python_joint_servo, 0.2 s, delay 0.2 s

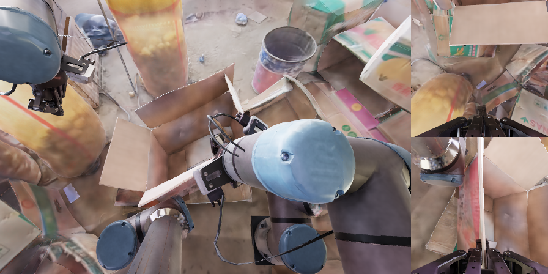R joints 0 -43 -125 -89 73 151, 211 -24 506, 29 21 -93, 83 43 35, 5. L joints -64 -70 -103 -96 119 -65, 316 401 582, -19 45 -87, -98 -8 17, 0. Camera 75 0 941, 43 2 -90, 2 -100 -2
right.servo_j([-0.003, -0.752, -2.185, -1.546, 1.278, 2.630])
right.gripper.move(0.005)
left.servo_j([-1.112, -1.217, -1.791, -1.672, 2.069, -1.138])
left.gripper.move(0.000)

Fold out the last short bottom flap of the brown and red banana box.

right.servo_j([-0.439, -1.065, -1.944, -1.503, 1.501, 2.241])
right.gripper.move(0.000)
left.servo_j([-0.977, -1.205, -1.861, -1.576, 1.910, -1.000])
